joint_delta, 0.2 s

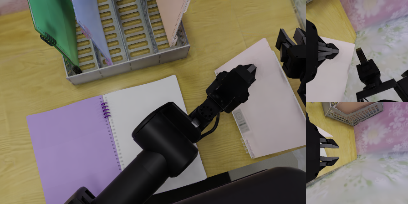R joints 37 -22 -20 -142 -47 44 -28, 350 -364 162, 81 -20 -56, -24 -97 0, 31. L joints -11 4 -61 -98 7 30 -1, 307 -263 111, 42 -82 -38, -89 -46 0, 0. Camera 154 27 839, 20 -6 -98, -28 -96 0

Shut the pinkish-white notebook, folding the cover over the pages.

R500500500500500500501501 L493493493519502489503500
